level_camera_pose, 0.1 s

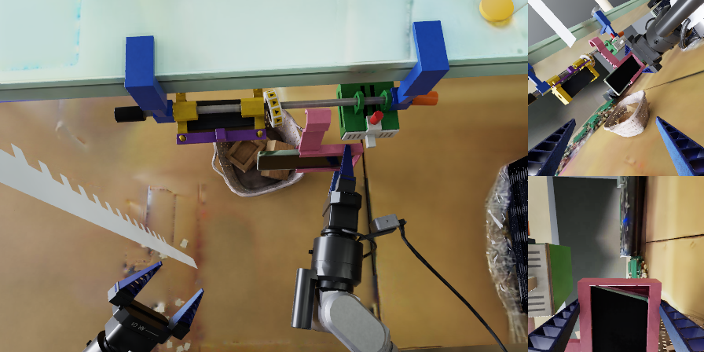R 152 732 213, 20 11 97, -1 99 -11, 94. L -153 731 -14, 69 -15 70, 61 65 -46, 103. Camera 924, 0 97 24, 100 0 0
R538683303520511597499599489094 L462683246569485570561565454103

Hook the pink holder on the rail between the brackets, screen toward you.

R538684309520508598500600492053 L462683246569484570561565454103
